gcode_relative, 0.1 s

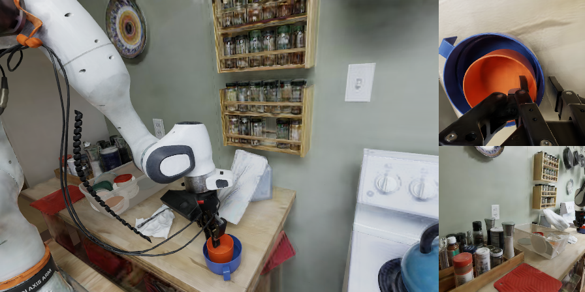R 339 -277 41, -4 -12 -99, 30 95 -12, 27. Camera -64 -598 518, 78 52 -35, 53 -85 -8

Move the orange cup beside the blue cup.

G91 G1 X0.0 Y0.0 Z0.0 A0.0 B0.0 C0.0 S34.0
